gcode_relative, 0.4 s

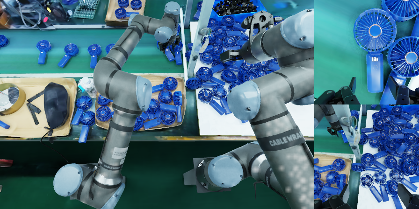R 378 -354 418, 47 2 -88, 2 -100 -1, 87. L 748 -145 68, 5 2 -100, 36 -93 0, 64. Camera -40 -49 948, 42 -1 -91, -5 -100 -2

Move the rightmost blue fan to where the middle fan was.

T2 G91 G1 X-0.2 Y0.2 Z-24.0 A0.0 B0.0 C0.0 S63.0
